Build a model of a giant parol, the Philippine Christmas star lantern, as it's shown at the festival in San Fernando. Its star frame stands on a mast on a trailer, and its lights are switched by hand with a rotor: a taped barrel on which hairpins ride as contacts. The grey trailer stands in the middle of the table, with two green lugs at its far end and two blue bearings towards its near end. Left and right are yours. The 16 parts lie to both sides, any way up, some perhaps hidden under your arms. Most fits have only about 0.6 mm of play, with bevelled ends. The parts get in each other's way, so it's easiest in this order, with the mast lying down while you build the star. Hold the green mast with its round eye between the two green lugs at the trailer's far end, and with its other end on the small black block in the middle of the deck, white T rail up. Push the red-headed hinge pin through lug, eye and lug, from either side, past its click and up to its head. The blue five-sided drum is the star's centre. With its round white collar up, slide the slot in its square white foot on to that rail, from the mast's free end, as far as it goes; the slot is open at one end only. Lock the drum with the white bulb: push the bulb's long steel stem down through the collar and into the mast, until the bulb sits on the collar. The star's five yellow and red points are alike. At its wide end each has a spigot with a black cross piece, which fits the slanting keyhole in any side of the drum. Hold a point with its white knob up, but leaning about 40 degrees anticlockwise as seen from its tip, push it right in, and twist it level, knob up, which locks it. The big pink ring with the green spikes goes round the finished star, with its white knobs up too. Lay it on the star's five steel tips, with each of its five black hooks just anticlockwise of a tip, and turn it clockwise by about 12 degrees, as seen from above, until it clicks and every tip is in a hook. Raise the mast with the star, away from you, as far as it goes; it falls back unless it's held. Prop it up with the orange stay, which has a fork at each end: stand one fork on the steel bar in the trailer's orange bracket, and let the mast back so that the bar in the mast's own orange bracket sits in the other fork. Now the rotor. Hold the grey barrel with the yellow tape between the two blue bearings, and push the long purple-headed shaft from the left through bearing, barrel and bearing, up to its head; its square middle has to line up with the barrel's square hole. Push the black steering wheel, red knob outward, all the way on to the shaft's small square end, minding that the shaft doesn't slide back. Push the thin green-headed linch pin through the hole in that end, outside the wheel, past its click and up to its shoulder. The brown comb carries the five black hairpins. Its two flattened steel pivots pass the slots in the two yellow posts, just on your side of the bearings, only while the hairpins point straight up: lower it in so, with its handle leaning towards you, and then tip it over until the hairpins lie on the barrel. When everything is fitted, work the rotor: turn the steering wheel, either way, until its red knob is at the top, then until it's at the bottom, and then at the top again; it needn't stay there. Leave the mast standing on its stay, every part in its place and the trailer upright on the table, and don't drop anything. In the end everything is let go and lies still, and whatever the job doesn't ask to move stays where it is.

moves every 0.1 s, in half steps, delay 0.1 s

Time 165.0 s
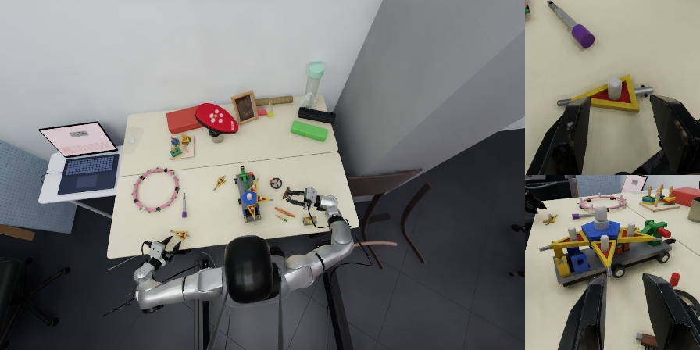C567 R524718314403514518519500598027e567688266 L406738271536549579591498459044e415684225

hold
hold
L503510508
L506518517500498502500
L508524519
L510524513
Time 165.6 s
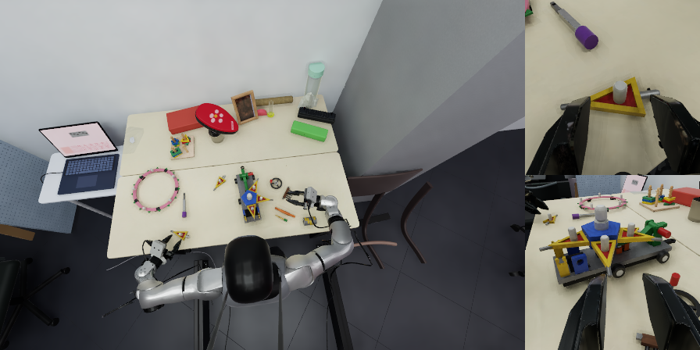C567 R524718314403514518519500598027e567688266 L405739273535549580592500460044e415685225

L507518507
L505512507
L507512511
L510512513
L510512513
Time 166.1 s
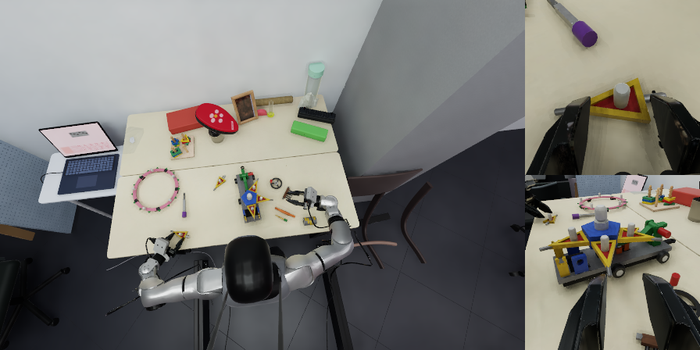C567 R524718314403514518519500598027e567688266 L407742276535549580592500460044e415687226

L509510511
L509508507
L508506503
L506504503
L506502503
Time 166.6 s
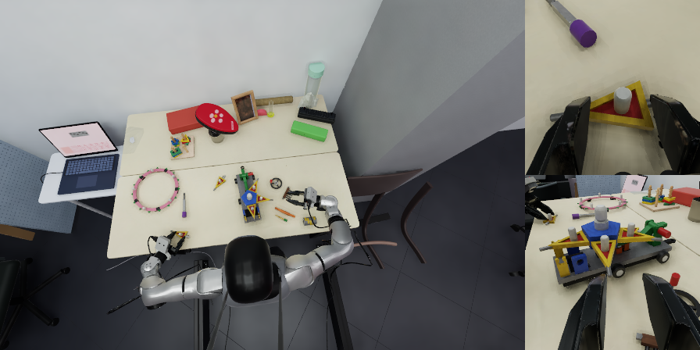C567 R524718314403514518519500598027e567688266 L407743277534550580592500460044e415688227

L506502503498502500460
L506502503498502500460
L504500502500502500471
L500498502500500500490
L500498500500500500490
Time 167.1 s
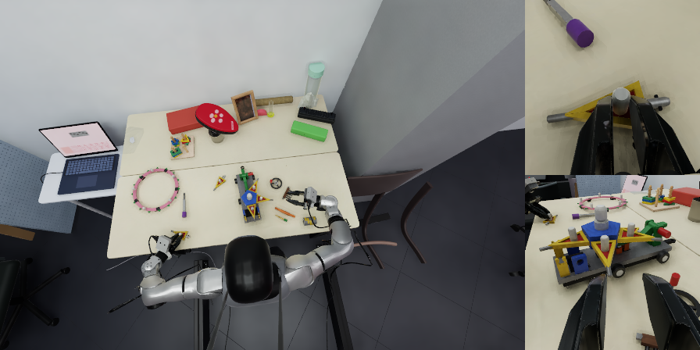C567 R524718314403514518519500598027e567688266 L408744277535550579592499460012e415687227

L500498500500500500490
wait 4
R500500500 L500484500
R502500498 L500468500
L508456519501506496490
L516454536503514492490
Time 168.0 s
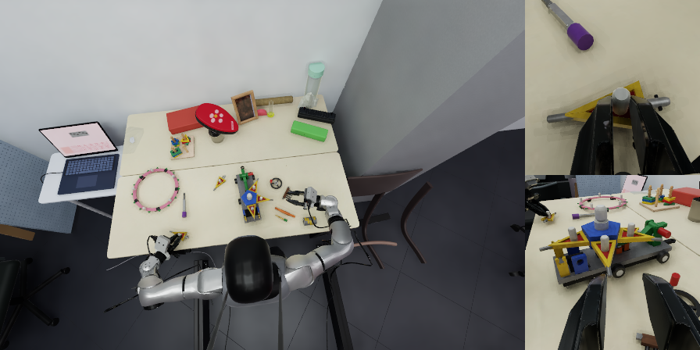C567 R524718314403514518518500598027e567688266 L408739277536551578591500458012e415684228

L529470554503522490490
L538484563503526490490
L538494563501526494490
L543498556492522499490
L547498556487518504490
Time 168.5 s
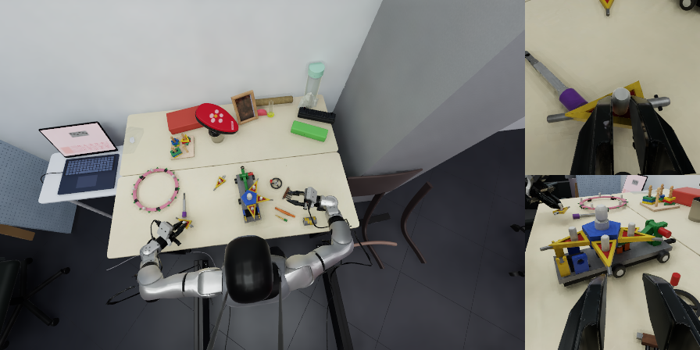C567 R524718314403514518519501598027e567688266 L415734290551547572583496444012e414684232

L555498559485518506490
L536502537489512505490
L538502535485510506490
L549500542481510508490
L554494549483512510490
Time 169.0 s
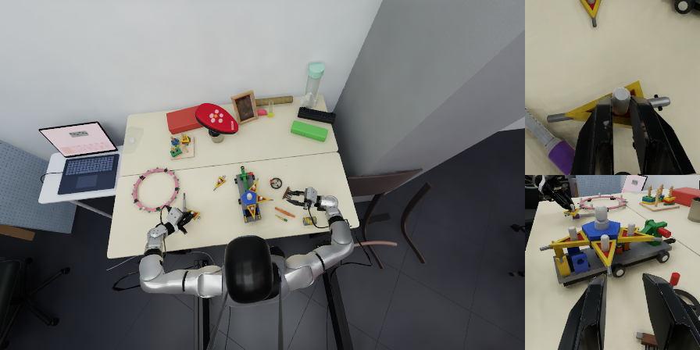C567 R525717314403514518519500598027e567688266 L423733300555556562577494436012e414683238

L555498545478510511490
L558498548476508513490
L549496540480506512490
L550496537478506515490
L555494541478506517490
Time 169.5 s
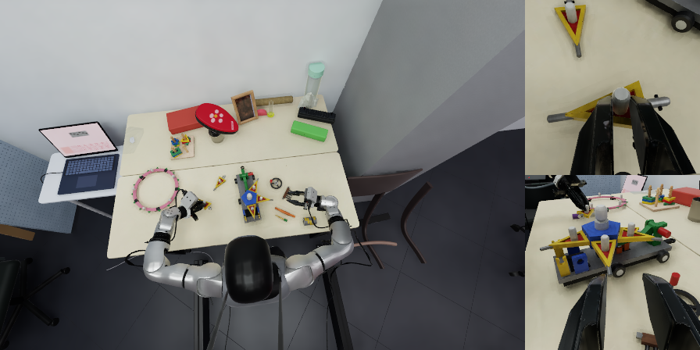C567 R525717314403514518519500598027e567688266 L435732310553569549574490433012e416683247

L555488541482506516490
L552492537480504518490
L558488540479506520490
L561484544479506520490
L560484538481502522490
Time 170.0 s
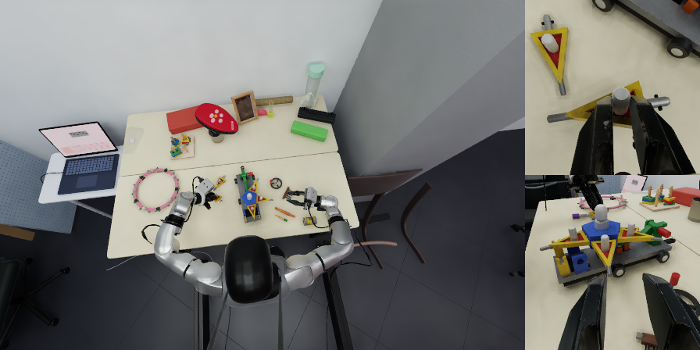C567 R525717314403514518519500598027e567688266 L448731319547582534571488431012e422682262

L562484534483500524490
L562480532485502522490
L541482525492502517490
L532482520496500516490e548492532
L536482517498502514490e545492528
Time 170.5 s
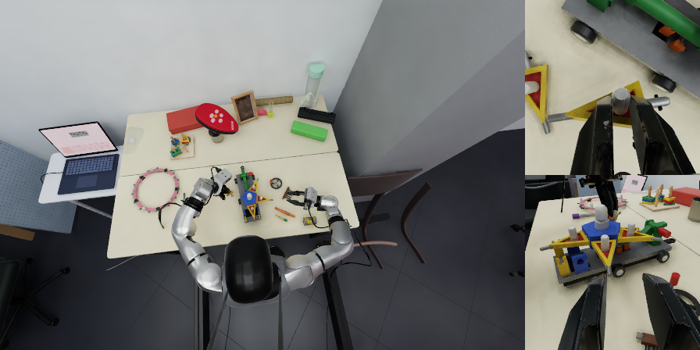C567 R525717314403514518519500598027e567688266 L460730325535591521572489432012e435680276

L542476519500502512490
L534472520503502510490
L528478516503502510490
L525480513503504508490
L525480511503504506490
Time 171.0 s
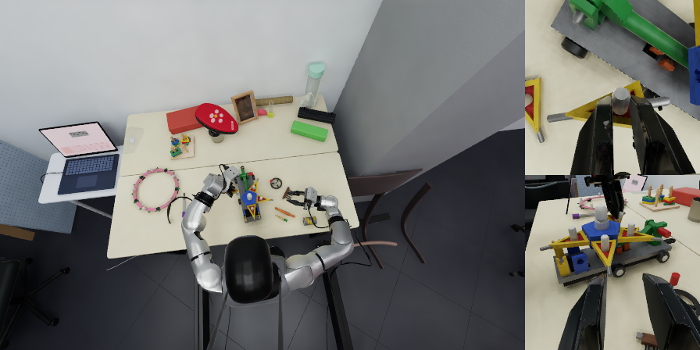C567 R525717314403514518519500598027e567688266 L466728326528594518573491432012e443679280

L525480513503504506490
L525480513503504506490
L523480513503504506490
L517482510505504507490
L511482509505504505490
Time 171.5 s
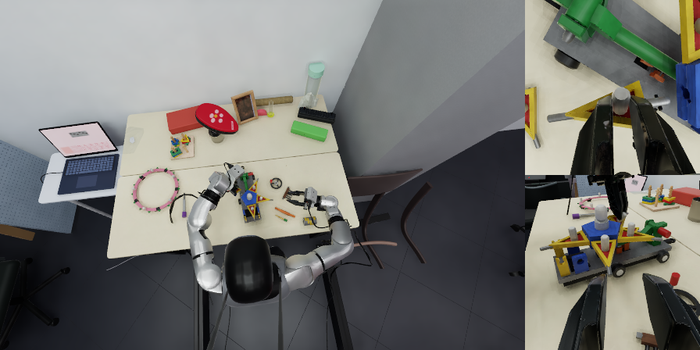C567 R525717314403514518519500598027e567688266 L470728327526595516573492432012e448678282

L509482507506506503490
L511482509506506503490
L513482510506506503490
L511482511508504503490
L509488505506504503490
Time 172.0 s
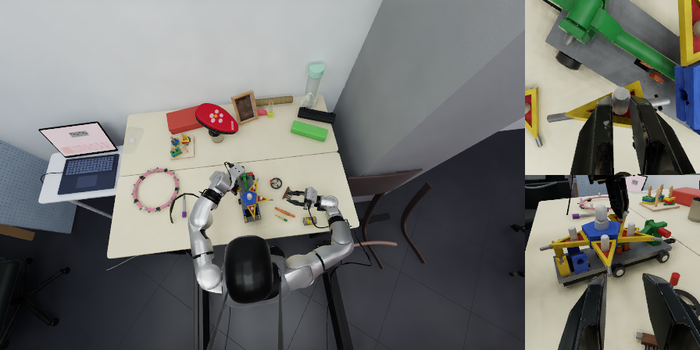C567 R525717314403514518519500598027e567688266 L470727328524596517573493432012e449677282

L506492503
L502494502
hold
hold
hold
